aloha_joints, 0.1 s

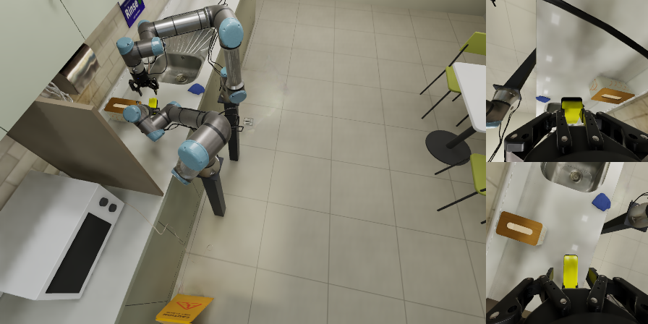R joints 121 -87 89 -92 -90 -78, 373 73 309, -1 -1 -100, -95 -32 1, 79. L joints 65 -115 140 -150 -121 37, 349 139 253, 22 -67 -71, 95 32 0, 33. Camera -353 928 1293, 10 -47 -87, -98 -21 0
[1.142, -2.006, 2.450, -2.614, -2.114, 0.647, 0.38, 2.111, -1.519, 1.559, -1.610, -1.572, -1.360, 0.90]

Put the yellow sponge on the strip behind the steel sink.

[1.125, -1.998, 2.448, -2.629, -2.102, 0.629, 0.00, 2.111, -1.519, 1.559, -1.610, -1.572, -1.360, 0.90]
